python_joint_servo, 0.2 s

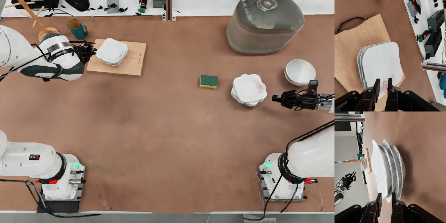R joints -3 22 -37 -150 71 95 -77, 340 -540 90, 30 87 -38, -22 -32 -92, 20. L joints -1 8 -12 -135 -125 165 54, 582 404 170, 65 -38 -66, 52 -41 75, 18. Camera -92 7 1032, 36 1 -93, 0 -100 -1
right.servo_j([-0.054, 0.390, -0.649, -2.612, 1.236, 1.652, -1.342])
right.gripper.move(0.020)
left.servo_j([-0.023, 0.132, -0.209, -2.349, -2.183, 2.883, 0.949])
left.gripper.move(0.018)

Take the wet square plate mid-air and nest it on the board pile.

right.servo_j([-0.061, 0.408, -0.642, -2.606, 1.279, 1.664, -1.364])
left.servo_j([-0.006, 0.130, -0.224, -2.358, -2.157, 2.890, 0.930])
